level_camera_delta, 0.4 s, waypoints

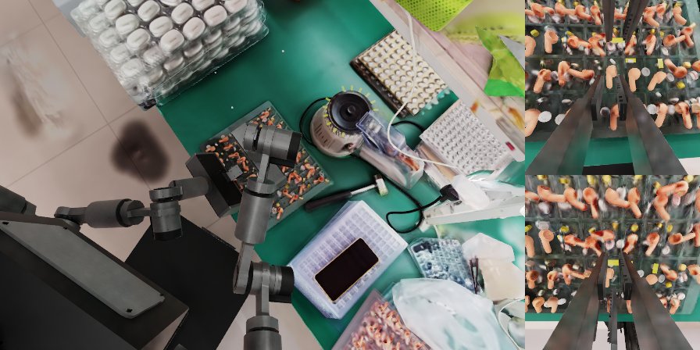R 2 851 208, 7 100 5, 58 0 -81, 12. L -47 862 185, 48 83 28, 56 -5 -83, 14. Base. Camera 903, 0 98 22, 100 0 0

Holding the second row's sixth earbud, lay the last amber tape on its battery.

R499502499501500499498 L500505501500499501499 B500500499
